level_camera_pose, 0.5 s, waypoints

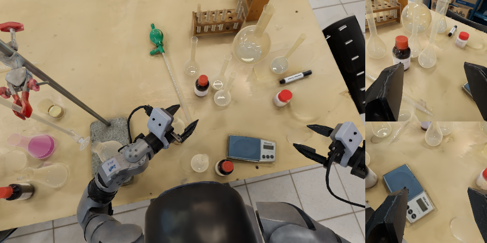R 313 532 111, -63 57 53, 66 2 75, 60. L 9 532 170, 69 23 69, 72 -18 -66, 62. Camera 691, 0 96 27, 100 0 0
R578633278437557553566502575060 L502633292569523569572482434062

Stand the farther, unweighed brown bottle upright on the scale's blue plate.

R579632278438556555567501574060 L511643316536559572590499456062
